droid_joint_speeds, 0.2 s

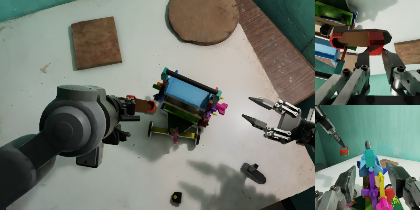R joints -43 17 -16 111 63 19 -31, 426 -70 252, 38 93 0, 93 -38 1, 48. L joints 1 -17 18 -130 21 -44 79, 429 229 245, 46 -16 -87, 11 99 -12, 20. Camera 183 140 922, 33 2 -94, 6 -100 0

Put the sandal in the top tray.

[0.00, 0.00, 0.00, 0.00, 0.00, 0.00, 0.00, 0.46, -0.52, -0.06, 0.55, -0.01, 0.01, 0.00, -0.18, 1.00]
